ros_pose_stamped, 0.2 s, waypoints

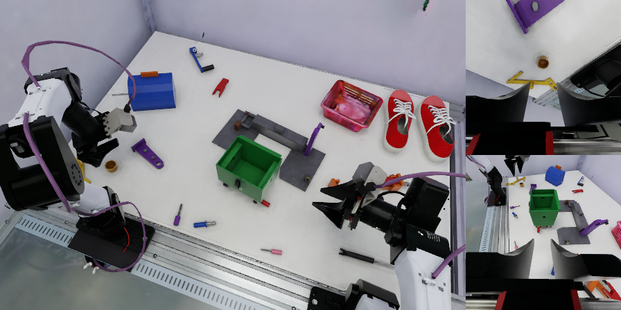R 185 -161 163, 26 95 -19, 96 -26 1, 38. L 148 424 83, 11 -16 -98, -75 -66 3, 61. Camera -153 -67 800, 50 17 -85, 33 -94 1
right_pose: {position: {x: 0.1851, y: -0.1614, z: 0.1633}, orientation: {x: -0.611, y: -0.469, z: -0.509, w: 0.385}}
right_gripper: {position: 0.0376}
left_pose: {position: {x: 0.1484, y: 0.4244, z: 0.0833}, orientation: {x: 0.908, y: -0.408, z: 0.083, w: 0.053}}
left_gripper: {position: 0.0608}

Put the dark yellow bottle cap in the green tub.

right_pose: {position: {x: 0.1854, y: -0.1614, z: 0.1635}, orientation: {x: -0.611, y: -0.469, z: -0.509, w: 0.385}}
right_gripper: {position: 0.0371}
left_pose: {position: {x: 0.1519, y: 0.4228, z: 0.0717}, orientation: {x: 0.903, y: -0.408, z: 0.120, w: 0.055}}
left_gripper: {position: 0.0611}
